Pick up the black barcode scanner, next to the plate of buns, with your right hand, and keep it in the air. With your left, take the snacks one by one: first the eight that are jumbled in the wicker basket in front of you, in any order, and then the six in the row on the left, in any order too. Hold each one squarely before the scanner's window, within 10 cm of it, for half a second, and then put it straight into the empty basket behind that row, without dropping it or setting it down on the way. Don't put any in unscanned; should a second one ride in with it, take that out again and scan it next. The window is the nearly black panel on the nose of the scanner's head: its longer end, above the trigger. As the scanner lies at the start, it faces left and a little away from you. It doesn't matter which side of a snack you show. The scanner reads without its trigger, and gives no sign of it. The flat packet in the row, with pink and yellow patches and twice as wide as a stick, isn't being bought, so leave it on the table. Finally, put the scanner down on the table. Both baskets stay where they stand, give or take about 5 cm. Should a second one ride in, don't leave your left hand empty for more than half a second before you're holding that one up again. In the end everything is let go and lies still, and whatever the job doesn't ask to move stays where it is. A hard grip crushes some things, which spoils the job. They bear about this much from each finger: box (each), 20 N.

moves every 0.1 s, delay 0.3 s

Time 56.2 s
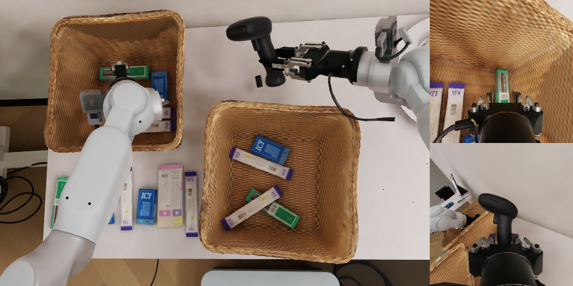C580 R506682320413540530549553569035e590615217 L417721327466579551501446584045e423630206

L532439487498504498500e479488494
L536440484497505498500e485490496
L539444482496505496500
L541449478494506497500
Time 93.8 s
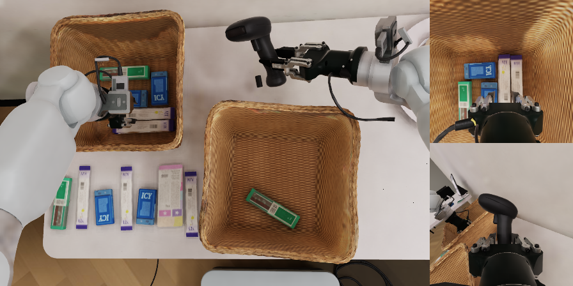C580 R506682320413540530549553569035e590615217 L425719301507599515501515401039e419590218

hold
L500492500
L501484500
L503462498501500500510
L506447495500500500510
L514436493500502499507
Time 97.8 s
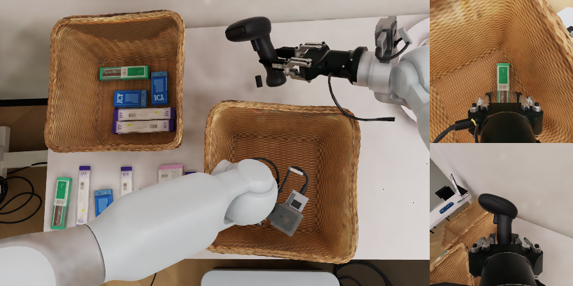C580 R506682320413540530549553569035e590615217 L507719243515599492449501414049e433586224

L503506498
L502504498
L502504500
L502505500
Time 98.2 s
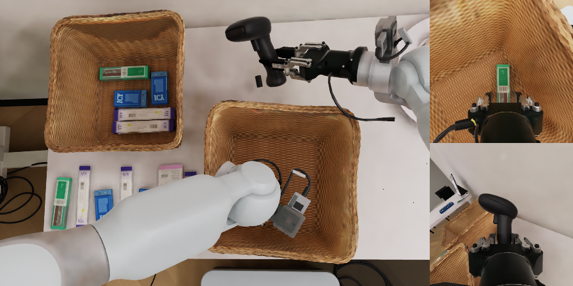C580 R506682320413540530549553569035e590615217 L508721243514599492448501415049e433589224

L501505500
L501505500e497510498
L501506500e497511498
L500504499
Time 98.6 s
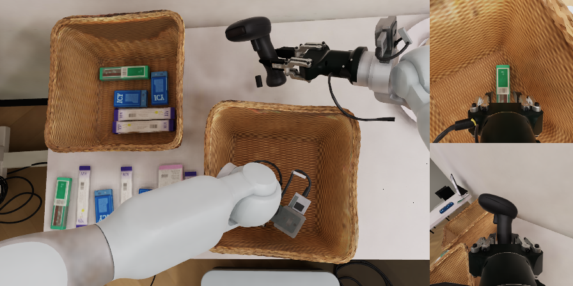C580 R506682320413540530549553569035e590615217 L509723242514599492448501414049e434590224

L499501501500500500495
L499499501500500500495
L499499500500500500493
L499500500500500500493
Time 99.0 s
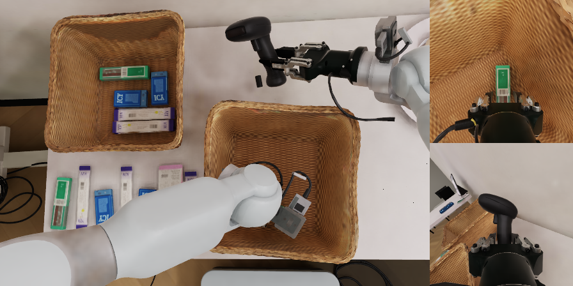C580 R506682320413540530549553569035e590615217 L509725242514599492448501415048e433593223

L500500500500500500493
L500500500500500500493e496506498
L500500500499500500493e496506498
L500500499499499500493
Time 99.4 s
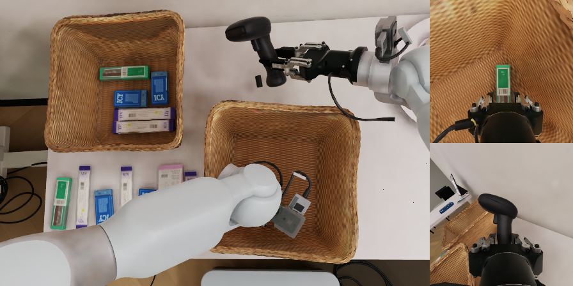C580 R506682320413540530549553569035e590615217 L509725242514599492448501415039e433594223

L500500501500499500494
L500500501500500500495
L500500500500500500495
L500500500500500500506
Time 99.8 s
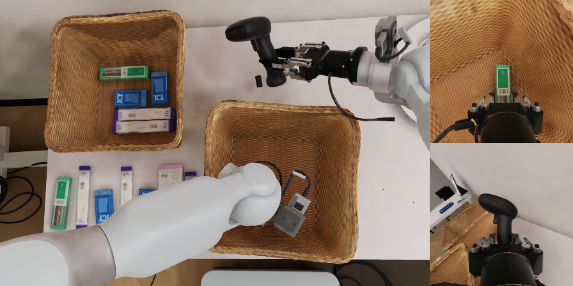C580 R506682320413540530549553569035e590615217 L509725242514599492448500414033e432595223

hold
hold
hold
L500494500
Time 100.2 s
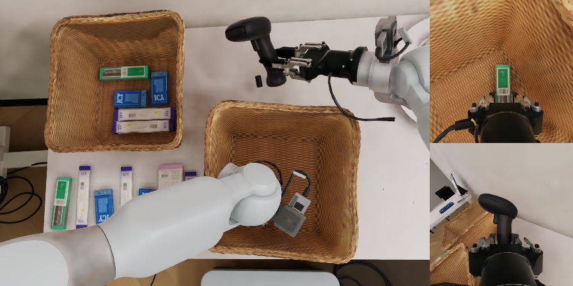C580 R506682320413540530549553569035e590615217 L509725242515599492448501414033e432595223

L500489501
L499472506
L498458509501499499500
L497445518502497495500
L495440522502495492500
L492438529503492488500e455481479
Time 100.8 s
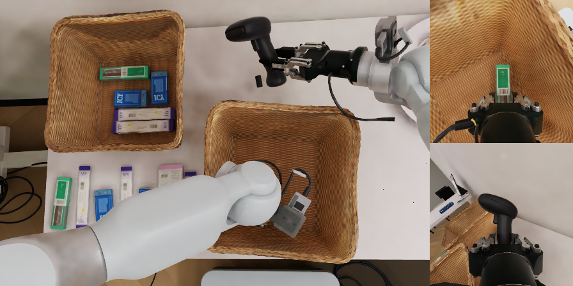C580 R506682320413540530549553569035e590615217 L508718243514599491449500414033e429591222

L493438530503490485500e451489474
L490442534504488483500
L489445538504487482500
L485451545504486481500
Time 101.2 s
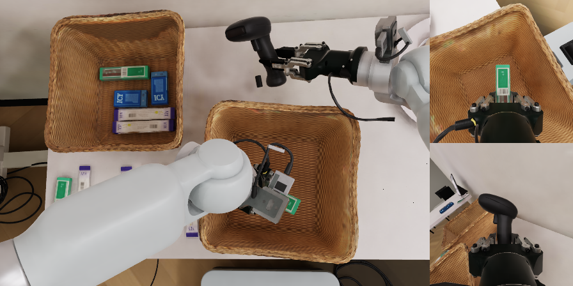C580 R506682320413540530549553569035e590615217 L505695252528596496458508410033e415581216

L482456550505485480500
L478465555505484480500e474520476
L476472556504484480500e481525481
L475477559503484480500
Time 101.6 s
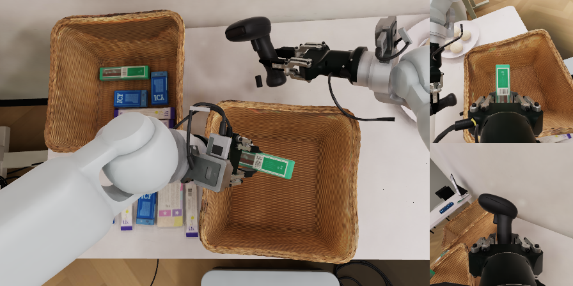C580 R506682320413540530549553569035e590615217 L501676265549587506476520405033e399580206

L473480561503485481500
L472484563503486483500
L472487563503487485500
L481492555503490488500e515525512
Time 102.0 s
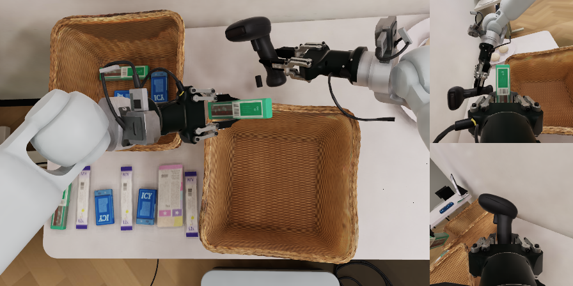C580 R506682320413540530549553569035e590615217 L492661290571565526508529405033e392589198

L487497548502492491500e519524514
L496500531501495494500
L500502518500497497500
L502501508
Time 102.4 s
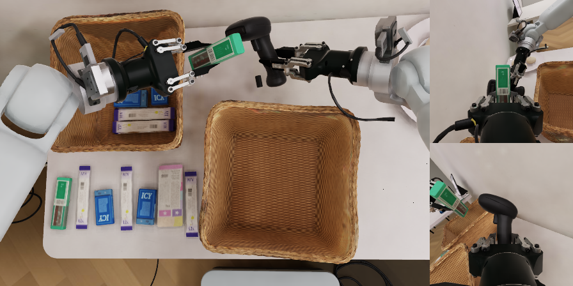C580 R506682320413540530549553569035e590615217 L483657313578549540529529409033e395596201

L502500502
hold
hold
hold
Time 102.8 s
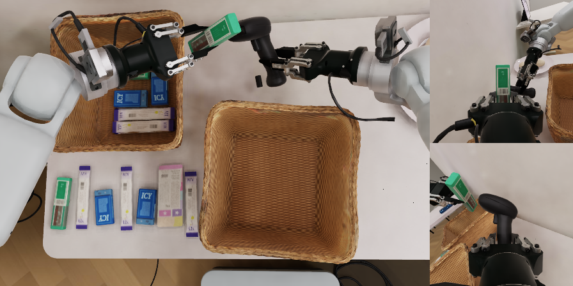C580 R506682320413540530549553569035e590615217 L482657320578546543533528410033e399600204

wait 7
L494500498500500501500
L488500496500500502500
L471507493500500508500
L459512491499500512500
L449518490499500516500
L445524490499501519500
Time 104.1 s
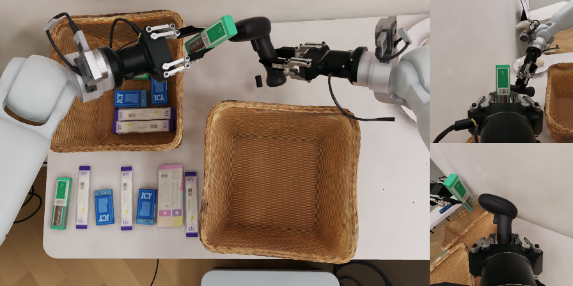C580 R506682320413540530549553569035e590615217 L479658319577547543532529410033e398599202

L445529490498501522500
L445531491498500523500e493494494
L450535491498500523500e497499496
L455540492497500522500
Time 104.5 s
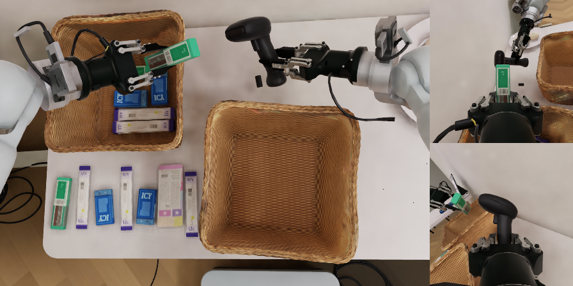C580 R506682320413540530549553569035e590615217 L461665315566563541525533409033e393594199

L466549492497501521500
L472553495498501521500
L480557495498501517500
L486560495498501513500
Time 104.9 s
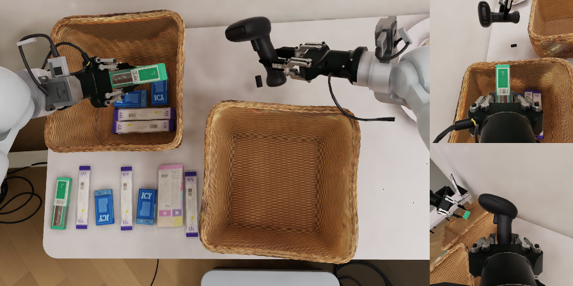C580 R506682320413540530549553569035e590615217 L437682311538584538511537408033e392593198

L488554496499500508500e513527507
L492547497499500504500e512528504
L495534499
L497524500
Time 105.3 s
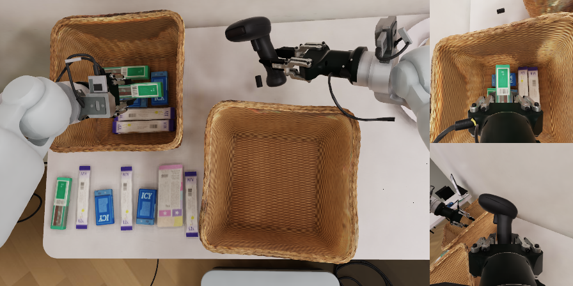C580 R506682320413540530549553569035e590615217 L430704310519591536501537407033e397597202

L497513501
L497509500
L499504501500499500514
L499502501500499500512
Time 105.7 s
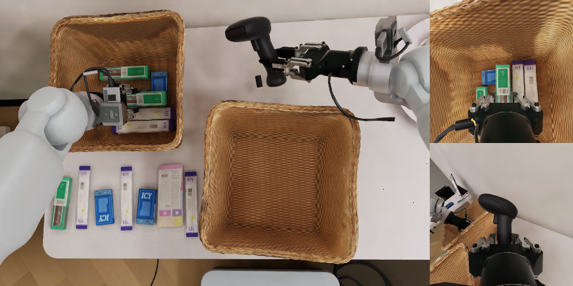C580 R506682320413540530549553569035e590615217 L428716309517592535500536407033e401605204

L499501501500500500508
hold
hold
hold
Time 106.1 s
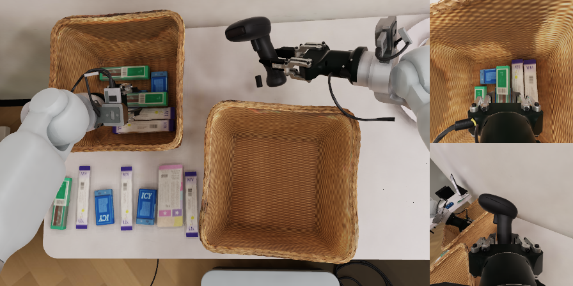C580 R506682320413540530549553569035e590615217 L428718309517592536501536407044e401606204

hold
L499493499
L499485498
L497464494501499500514
L496449489501497500514
L496439481500493498510
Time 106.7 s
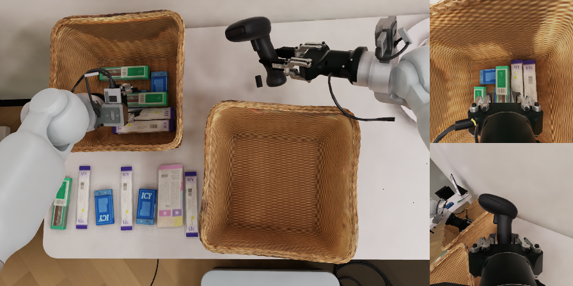C580 R506682320413540530549553569035e590615217 L428717308517592535501535406044e400605203

L498437475500489496500
L496438469500484494500e466483458
L496441465499480493500e469488455
L495449459499477492500
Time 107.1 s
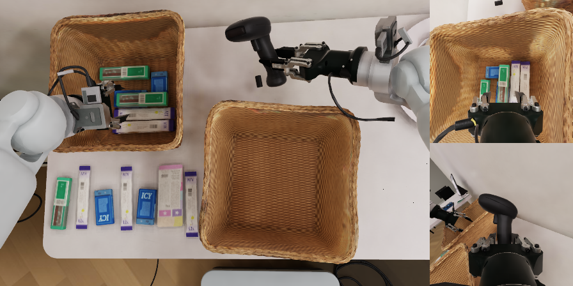C580 R506682320413540530549553569035e590615217 L425701303514592536507535407058e391597196

L493456454499475492500
L490471450499474493500
L484483446499474495500
L476501437497468493500e499431463
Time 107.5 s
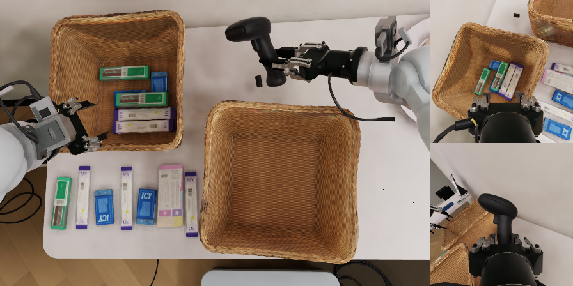C580 R506682320413540530549553569035e590615217 L420677285511592538545529416058e378588177

L469513429496462492500e494457452
L470531428496460491500e488493451
L480544435496465491500e486521458
L492551450496472492500
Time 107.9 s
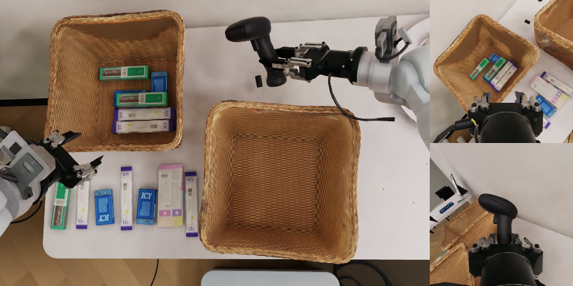C580 R506682320413540530549553569035e590615217 L420671272509591540566524429058e375568168

L494551463497474492500
L493558464497476493500
L492561467497478494500
L493556476497483496500
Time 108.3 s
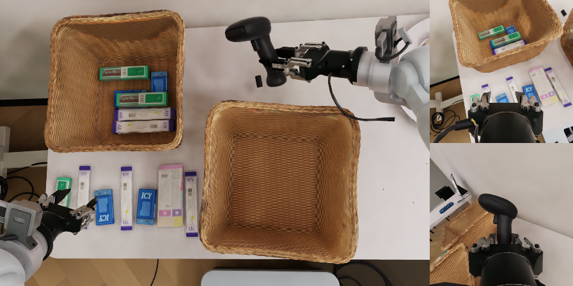C580 R506682320413540530549553569035e590615217 L410689246499592538597510477058e371571154

L493549485497486498500
L496533494498492499500
L497520498499497500500e503510511
L499508501e499507501
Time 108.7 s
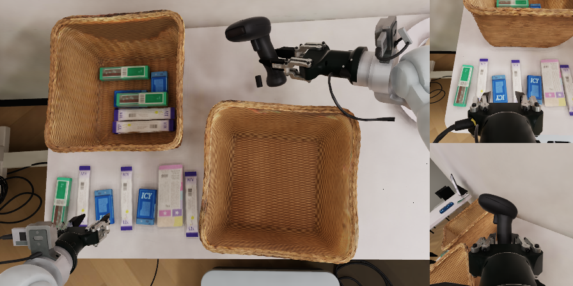C580 R506682320413540530549553569035e590615217 L409712236497594535600501507058e373574162

L499502500
hold
hold
hold
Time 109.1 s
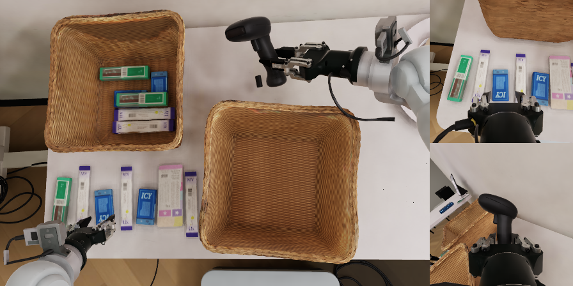C580 R506682320413540530549553569035e590615217 L408719235496594533599501512058e374577169

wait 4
L499502502
L498504504
L498505504
L499505505
L499505505
L499504505
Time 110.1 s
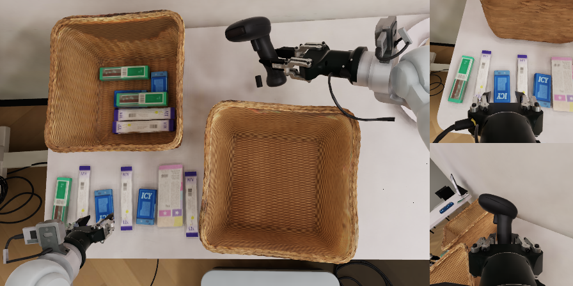C580 R506682320413540530549553569035e590615217 L407720236495594534599501512058e375577170

L499505504
L500505505
L500505504
L501505504
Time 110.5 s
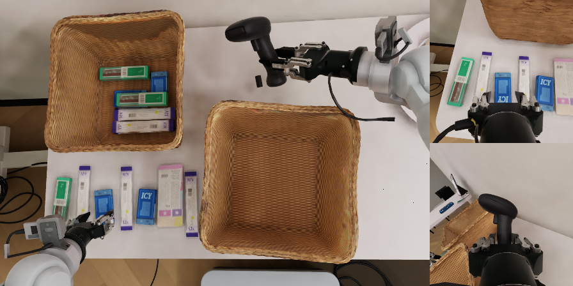C580 R506682320413540530549553569035e590615217 L407721237495594534599501512058e376577172

L501507503
L501506502
L500507501
L501507500
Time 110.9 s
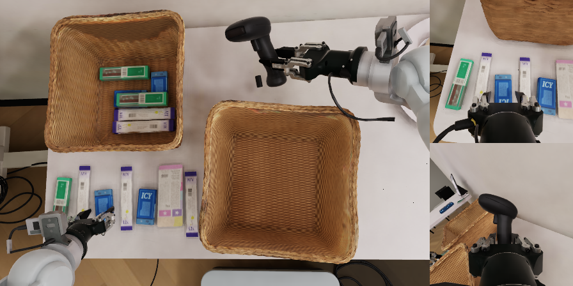C580 R506682320413540530549553569035e590615217 L406723239495594534599501512058e377578175

L501506500
L501503500499501499495
L501501500500501499495
L501501500500500500493
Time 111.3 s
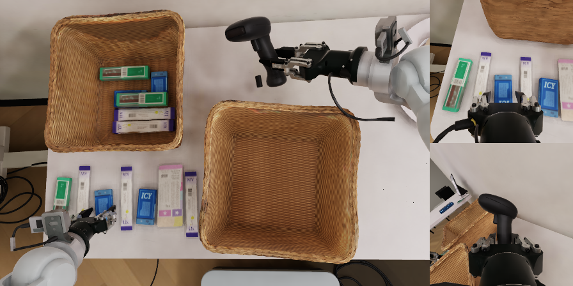C580 R506682320413540530549553569035e590615217 L406726240495594534599501512058e378579177

L501501499500500500493
L501501499500500500493
L501501499500500500493
L501501499499500500493
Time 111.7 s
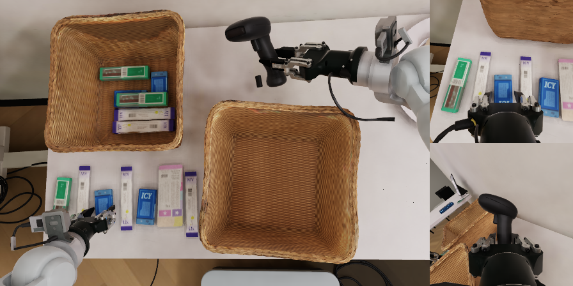C580 R506682320413540530549553569035e590615217 L406726240496594534599500512053e378579177

L501500500499500500493
L500500501500500500494
L500500501500500500495e498502497
L500500501500500500495
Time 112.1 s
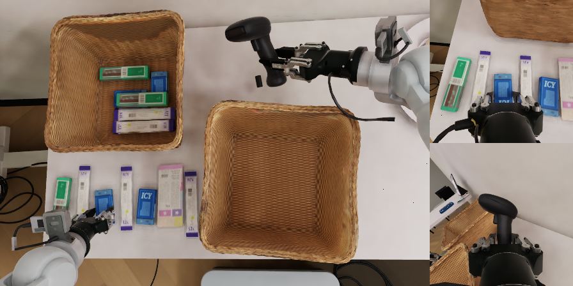C580 R506682320413540530549553569035e590615217 L406727239496594533599500512043e378579178

L499500499500500500506
hold
hold
hold
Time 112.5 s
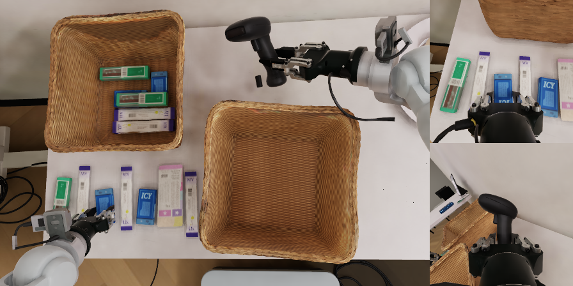C580 R506682320413540530549553569035e590615217 L407727240496594533599500511043e378580177

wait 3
L500495500
L500489500
L504472506
L507459508
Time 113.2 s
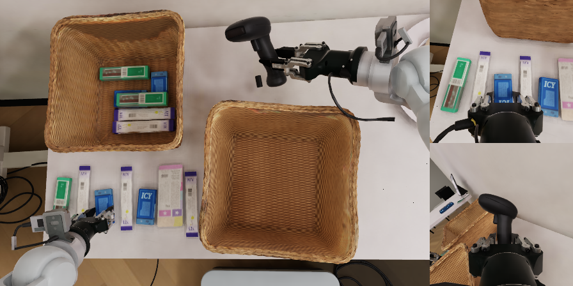C580 R506682320413540530549553569035e590615217 L406726239496594533599500511043e377580176

L514446517503500497500e487493463
L519441520504500495500e487498459
L523437526506501493500
L525436527507501491500
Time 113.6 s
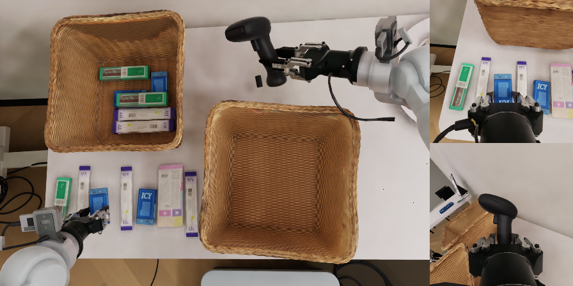C580 R506682320413540530549553569035e590615217 L408714240496595532599501511043e374576168

L525438529509500490500
L527440531510501489500
L531446533509502488500
L533449536510501487500
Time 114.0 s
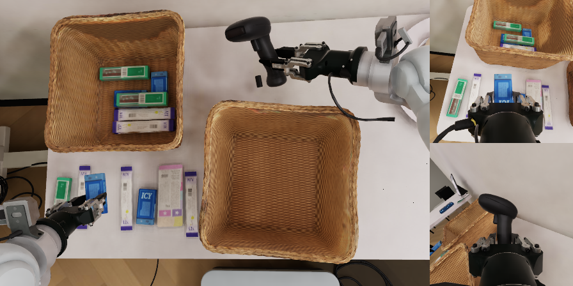C580 R506682320413540530549553569035e590615217 L416691249506592539599490511043e371576154

L535456540510501487500e502497512
L538462543510501487500
L541473544509501487500
L542479545509501487500
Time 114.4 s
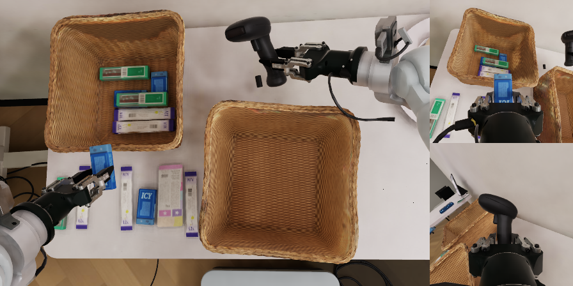C580 R506682320413540530549553569035e590615217 L430670262522584550595471506043e370576152

L542486546509501487500
L543491547509501487500
L543496547508501488500e518509546
L543498547507501489500e520516545
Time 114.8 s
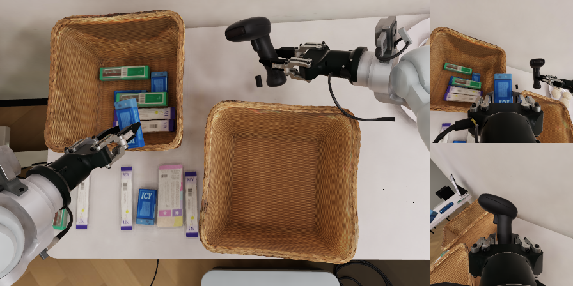C580 R506682320413540530549553569035e590615217 L448658281539569561587451499043e374573165

L544499547507501489500
L544499547507501490500
L537503541505500493500
L532505536504500495500
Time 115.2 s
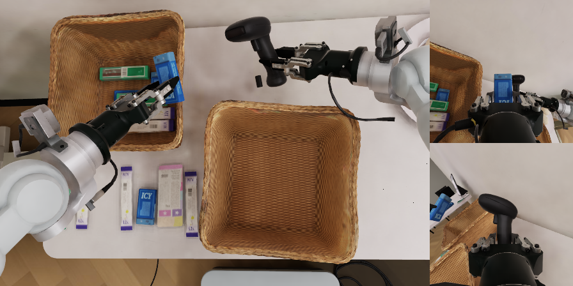C580 R506682320413540530549553569035e590615217 L467655301551553567577437491043e382576183

L521505523503500496500e516518519
L512504513e509515510
L504503506
L503499503
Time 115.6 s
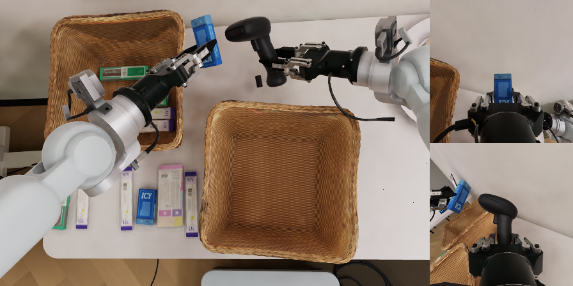C580 R506682320413540530549553569035e590615217 L483656316557543570571431485043e392581198

L500499502
hold
hold
hold
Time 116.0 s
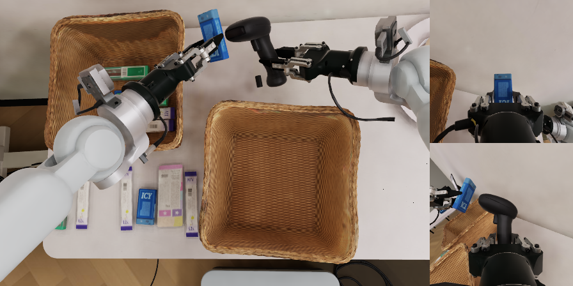C580 R506682320413540530549553569035e590615217 L484657318557542571570430485043e393584200

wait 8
L494501499499500501500
L487501498498500503500
L468509501496500508500
L456516504494500511500
L444526509492499516500
L441532511491499520500e503499503
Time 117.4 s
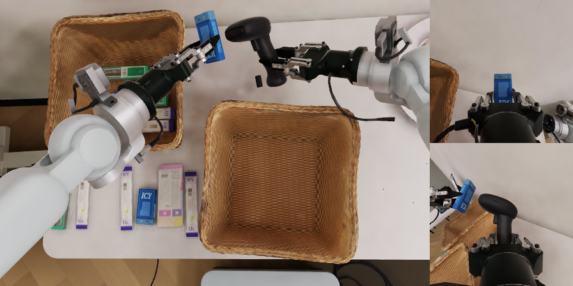C580 R506682320413540530549553569035e590615217 L483657318557544570571431486043e393584200

L445538512490499522500e510504511
L451542512488499521500
L460551509488500521500
L463556508489499521500
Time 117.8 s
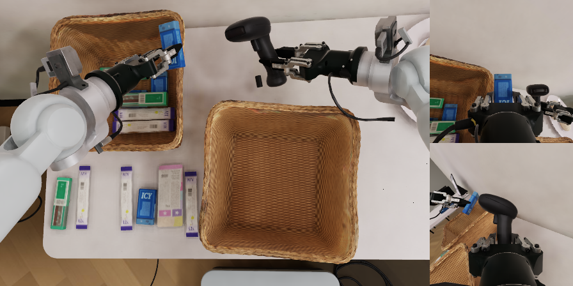C580 R506682320413540530549553569035e590615217 L462668319545563563585447492043e393581199

L473563503490499518500
L480563502492500516500
L485558500495499511500
L488551500497499506500e522534508
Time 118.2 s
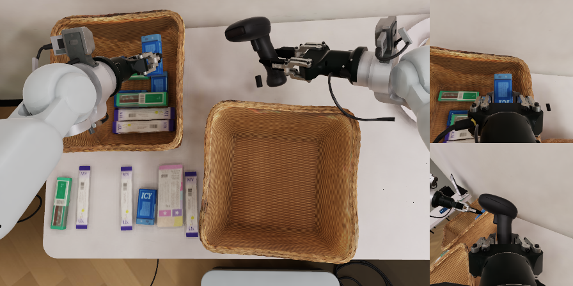C580 R506682320413540530549553569035e590615217 L445691323521585549597477499043e405585210

L490538499498499503500
L494527499
L497514501
L498508501
